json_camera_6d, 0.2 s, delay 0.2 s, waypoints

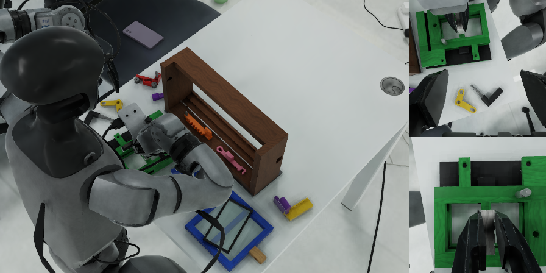R -151 23 1186, -29 12 95, 81 -49 31, 13. L -238 -93 1143, 27 87 40, -89 39 -25, 79. Camera 1054, 0 -55 -84
{"right": {"position": [-0.151, 0.023, 1.186], "rotation": [-0.504, -0.863, -0.050, 0.813, -0.493, 0.310], "gripper": 0.013}, "left": {"position": [-0.238, -0.093, 1.143], "rotation": [0.371, 0.292, -0.881, -0.889, 0.387, -0.246], "gripper": 0.079}}

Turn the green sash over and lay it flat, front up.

{"right": {"position": [-0.152, 0.027, 1.188], "rotation": [-0.505, -0.862, -0.051, 0.810, -0.493, 0.317], "gripper": 0.000}, "left": {"position": [-0.238, -0.093, 1.143], "rotation": [0.377, 0.295, -0.878, -0.888, 0.385, -0.252], "gripper": 0.079}}
